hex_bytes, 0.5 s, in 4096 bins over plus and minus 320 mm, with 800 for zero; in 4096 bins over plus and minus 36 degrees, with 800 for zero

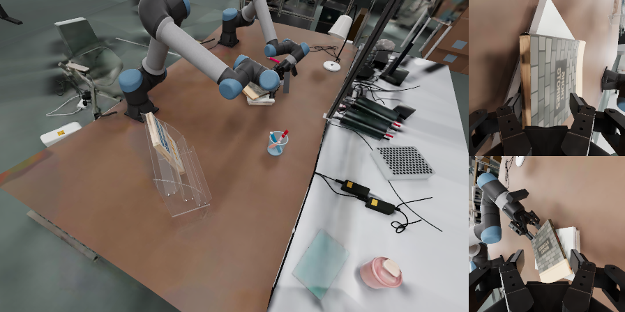R 244 620 952, 27 57 78, 5 80 -60, 59. L 289 781 1239, -69 59 -41, -50 -80 -32, 60. Camera 856, 5 79 61, 100 -7 0

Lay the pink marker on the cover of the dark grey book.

8008008008008008004DE8008506D68008008004BD
